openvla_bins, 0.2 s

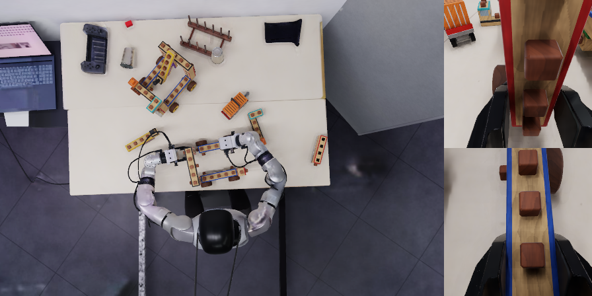R -3 -13 1451, -70 17 70, -20 -98 3, 31. L -139 17 1427, 94 -21 27, 22 98 -2, 31. Camera 1505, 0 -5 -100

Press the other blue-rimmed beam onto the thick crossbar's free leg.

127 128 128 128 128 128 0 128 128 128 128 128 128 0
